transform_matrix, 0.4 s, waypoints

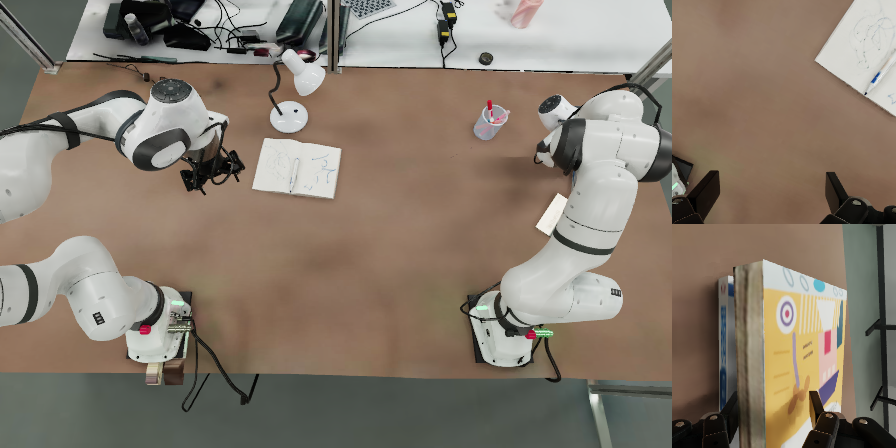R 533 -910 60, -15 -74 -66, -14 -64 75, 60. L 288 294 300, -3 -2 -100, 45 -89 0, 89. Camera -180 -2 1216, 37 -1 -93, 1 -100 2
right matrix: 0.978 -0.144 -0.152 0.533 -0.209 -0.641 -0.739 -0.910 0.009 0.754 -0.657 0.060; gripper: 0.060
left matrix: 0.892 0.450 -0.033 0.288 0.450 -0.893 -0.018 0.294 -0.037 0.001 -0.999 0.300; gripper: 0.089

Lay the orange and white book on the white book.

right matrix: 0.971 -0.158 -0.180 0.536 -0.240 -0.650 -0.721 -0.861 -0.003 0.744 -0.669 0.070
left matrix: 0.893 0.448 -0.034 0.288 0.448 -0.894 -0.017 0.294 -0.038 0.000 -0.999 0.300
